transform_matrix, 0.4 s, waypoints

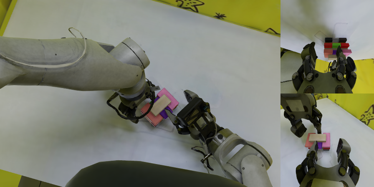R 383 -40 80, 54 77 -35, 82 -58 0, 64. L 358 49 55, -15 -21 -97, 82 -57 -1, 65. Camera 188 18 1022, 21 4 -98, 21 -98 0
right matrix: 0.201 0.817 0.540 0.383 0.283 -0.576 0.767 -0.040 0.938 -0.001 -0.347 0.080; gripper: 0.064
left matrix: 0.551 0.820 -0.152 0.358 0.794 -0.572 -0.206 0.049 -0.256 -0.007 -0.967 0.055; gripper: 0.065

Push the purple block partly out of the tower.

right matrix: 0.201 0.817 0.540 0.376 0.284 -0.576 0.766 -0.049 0.937 -0.001 -0.348 0.082
left matrix: 0.556 0.818 -0.148 0.354 0.794 -0.576 -0.196 0.044 -0.246 -0.008 -0.969 0.064; gripper: 0.064
